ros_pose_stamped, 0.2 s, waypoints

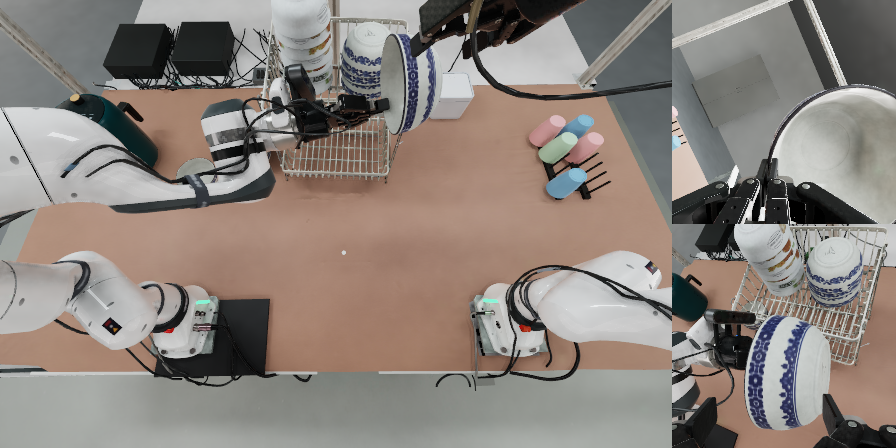R 283 -117 690, 37 41 -83, 32 -90 -30, 89. L 349 -72 533, 8 -98 19, -41 14 90, 5. Camera -55 18 936, 36 1 -93, -1 -100 -2
right_pose: {position: {x: 0.2831, y: -0.1170, z: 0.6903}, orientation: {x: -0.948, y: -0.126, z: -0.222, w: 0.188}}
right_gripper: {position: 0.0889}
left_pose: {position: {x: 0.3493, y: -0.0717, z: 0.5326}, orientation: {x: 0.629, y: -0.104, z: 0.189, w: 0.747}}
left_gripper: {position: 0.0048}

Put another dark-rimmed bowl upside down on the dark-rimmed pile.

right_pose: {position: {x: 0.2842, y: -0.1149, z: 0.6903}, orientation: {x: -0.948, y: -0.126, z: -0.222, w: 0.188}}
right_gripper: {position: 0.0896}
left_pose: {position: {x: 0.3495, y: -0.0720, z: 0.5322}, orientation: {x: 0.629, y: -0.103, z: 0.188, w: 0.747}}
left_gripper: {position: 0.0000}
